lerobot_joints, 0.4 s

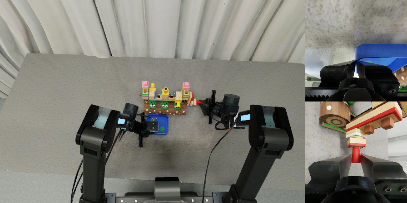R joints -7 125 52 27 -33 87, 458 -204 70, 63 48 -61, 71 -4 71, 17. L joints -16 130 58 -8 40 74, 313 48 24, -4 -64 -77, 100 -6 0, 3. Camera 55 30 936, 43 1 -90, -1 -100 -2
{"right_j1.pos": -6.6, "right_j2.pos": 125.3, "right_j3.pos": 52.2, "right_j4.pos": 26.8, "right_j5.pos": -32.5, "right_j6.pos": 86.7, "right_grip.pos": 20, "left_j1.pos": -15.9, "left_j2.pos": 129.7, "left_j3.pos": 57.7, "left_j4.pos": -7.5, "left_j5.pos": 39.8, "left_j6.pos": 74.1, "left_grip.pos": 4}

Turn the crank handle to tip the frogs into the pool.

{"right_j1.pos": -6.7, "right_j2.pos": 124.6, "right_j3.pos": 50.6, "right_j4.pos": 27.5, "right_j5.pos": -32.6, "right_j6.pos": 86.6, "right_grip.pos": 0, "left_j1.pos": -15.9, "left_j2.pos": 129.7, "left_j3.pos": 57.7, "left_j4.pos": -7.5, "left_j5.pos": 39.8, "left_j6.pos": 74.1, "left_grip.pos": 0}
